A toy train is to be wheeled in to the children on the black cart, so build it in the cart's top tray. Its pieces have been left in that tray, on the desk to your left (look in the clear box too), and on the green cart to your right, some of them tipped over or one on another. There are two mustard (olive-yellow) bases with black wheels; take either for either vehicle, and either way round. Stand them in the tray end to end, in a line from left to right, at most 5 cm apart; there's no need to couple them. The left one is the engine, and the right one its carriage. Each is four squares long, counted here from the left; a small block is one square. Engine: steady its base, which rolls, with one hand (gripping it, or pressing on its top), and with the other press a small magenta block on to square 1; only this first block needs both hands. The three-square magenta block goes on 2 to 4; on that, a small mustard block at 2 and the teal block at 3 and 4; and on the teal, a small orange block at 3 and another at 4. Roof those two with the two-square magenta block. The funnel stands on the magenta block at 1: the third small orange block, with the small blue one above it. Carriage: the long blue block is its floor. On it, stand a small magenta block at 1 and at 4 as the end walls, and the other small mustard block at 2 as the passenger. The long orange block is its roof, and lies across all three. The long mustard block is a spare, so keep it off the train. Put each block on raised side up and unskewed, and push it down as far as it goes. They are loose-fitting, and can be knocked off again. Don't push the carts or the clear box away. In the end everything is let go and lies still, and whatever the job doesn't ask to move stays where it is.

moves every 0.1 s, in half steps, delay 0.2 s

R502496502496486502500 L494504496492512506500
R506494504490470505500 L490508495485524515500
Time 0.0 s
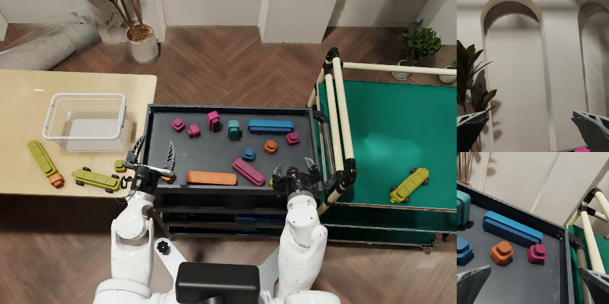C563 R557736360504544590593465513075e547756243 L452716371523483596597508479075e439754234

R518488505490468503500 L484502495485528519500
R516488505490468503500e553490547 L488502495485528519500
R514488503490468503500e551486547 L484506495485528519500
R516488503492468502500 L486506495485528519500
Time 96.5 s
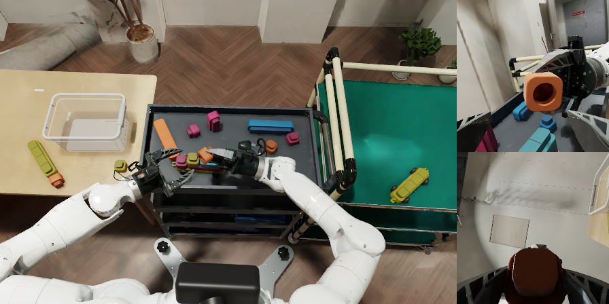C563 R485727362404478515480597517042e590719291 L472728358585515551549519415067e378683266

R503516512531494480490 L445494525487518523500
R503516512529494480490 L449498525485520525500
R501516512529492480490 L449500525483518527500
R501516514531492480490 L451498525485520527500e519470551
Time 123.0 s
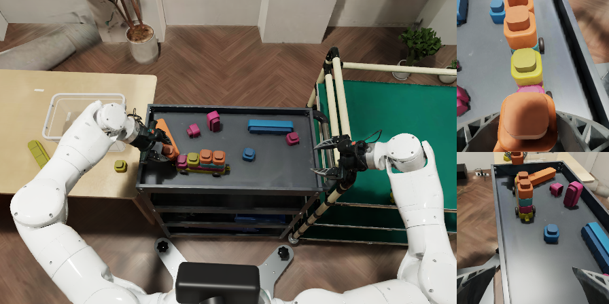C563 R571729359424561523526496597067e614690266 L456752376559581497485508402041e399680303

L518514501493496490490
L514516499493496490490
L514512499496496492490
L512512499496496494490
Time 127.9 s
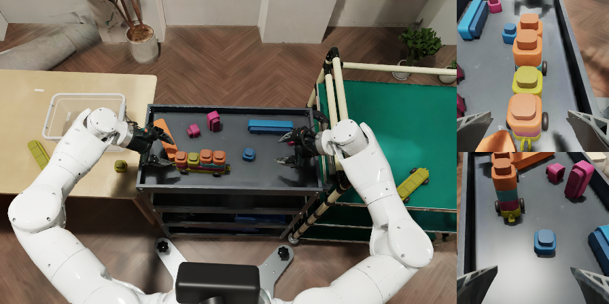C563 R546747375433571520525497597064e604696286 L457749375573569499497501400067e396683299

R449540529496500492500 L463438486504488494500
R467526520 L472454492504490494500
R477526515498500496500 L474462493504492494500
R479530515498500494500 L478466493502494496500
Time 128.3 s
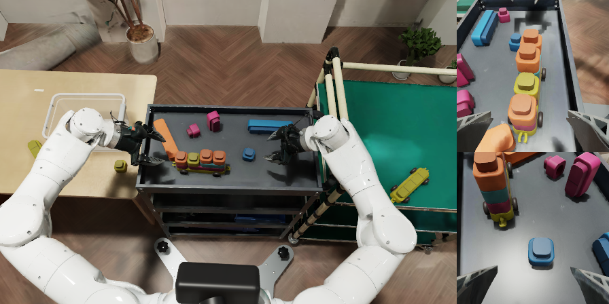C563 R538753381436574519526498597064e598698293 L452740372575566504503502400067e390681292

R477528511 L480466493502494496500
R484522509498500496500 L484472495502494496500
R486520507 L486476495502494496500
R488516505 L488480497
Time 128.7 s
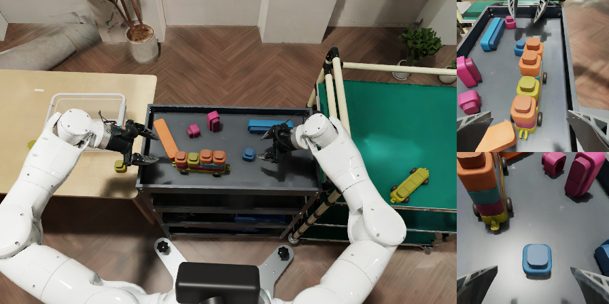C563 R533758384438576518526498597064e594699297 L448734370577564508508503400067e387680287

R492514504498500496500 L490484499
R492514502 L492486498
R490508503 L494486498500498498500
R492508504 L492486498
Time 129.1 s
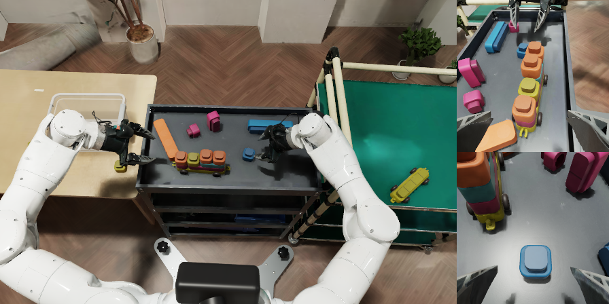C563 R531761385439578517526499597064e591700299 L446731369577563510510504401067e385680284

R492510504 L492486496500496498500
R494510502 L494490498
R498508500 L496494500
R498504498 L498496502
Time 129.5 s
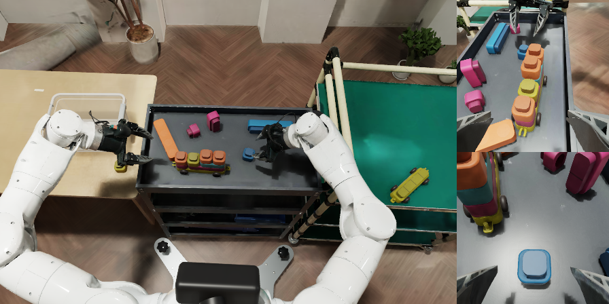C563 R530762386439578517526499597064e590700300 L445729368578562511511503401067e384680283

R498504498 L500496502
R498504498 L500496502
L498496502
L498496502
hold
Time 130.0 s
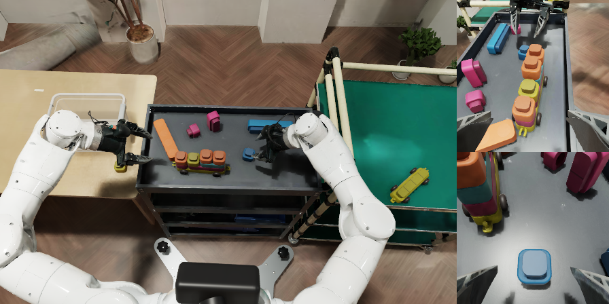C563 R530762386439578517526499597064e589701300 L445729368578562511512503401067e384680283

hold
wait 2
R490528505
R480556507
R482560503
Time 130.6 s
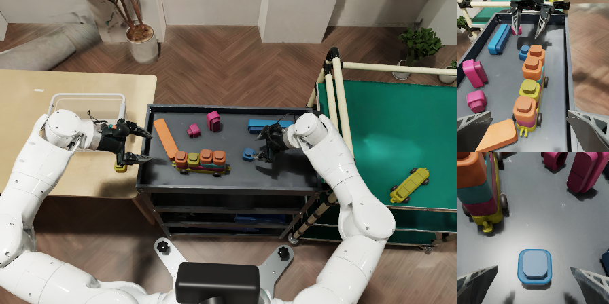C563 R529763386439578517526499597064e589701300 L445728369578562511512503401067e384680283

R488552505
R486552509
R488542505
R496526502
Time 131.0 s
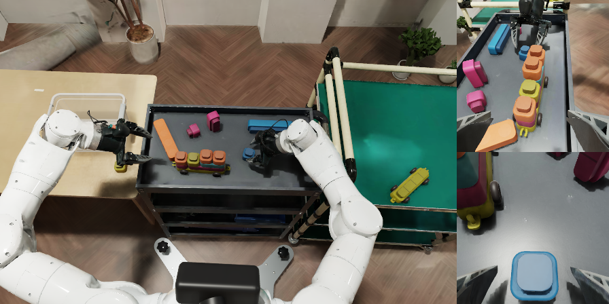C563 R525775388439578517525499597064e584706302 L445728369578562511512503401067e384680283

R500508502500502498460
R500502500500502498460
R500498500500500500460
R504498502500500500460
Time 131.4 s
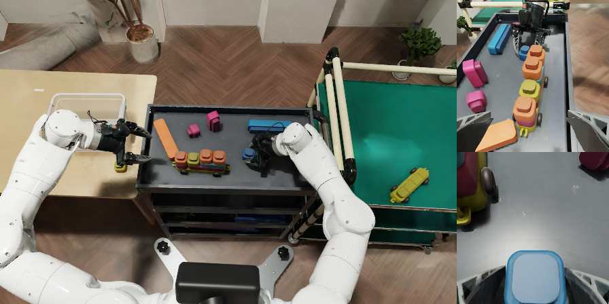C563 R524780388440578517526499597046e581708303 L445728369578562511512503401067e384680283

R502498502500500500460
R500498500500500500460
R496464502
R492432504500498500490
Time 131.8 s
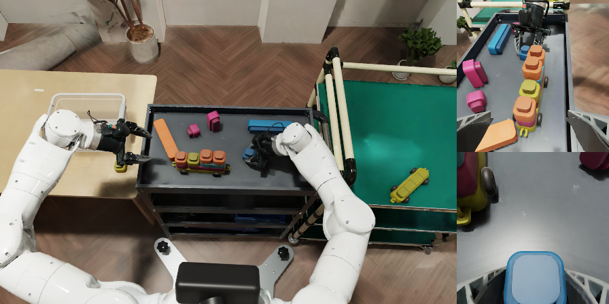C563 R524780388440578517526499597042e581707303 L445728369578562511512503401067e384680283

R467412520500494502490
R443412527498492502490e456474532
R426418530498492502490e438476537
R424426530498494502490
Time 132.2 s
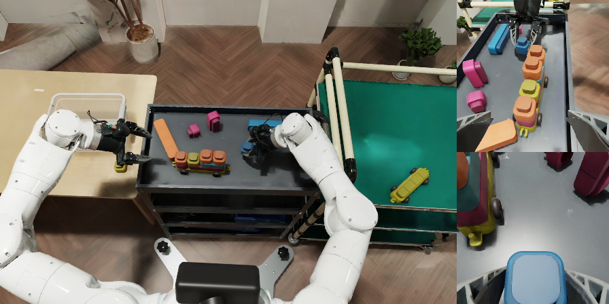C563 R520767389440579514523501597042e579703306 L445728369578562511512503401067e384680283

R431442522
R441456513500498500490
R444466507498496500490
R438468501
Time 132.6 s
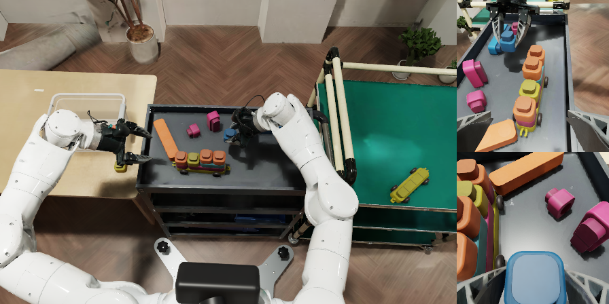C563 R504754394439579510519502598042e567697313 L445728369578562511512503401067e384680283

R438472497500498500490
R436472493500496502490
R431476488502496502490
R435482481502496500490
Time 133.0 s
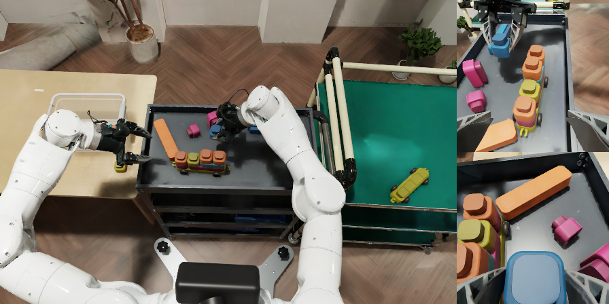C563 R491748393439579508516503599042e559694315 L445728369578562511512503401067e384680283

R431484476
R434492468502494502490
R438502461502494502490
R446510459
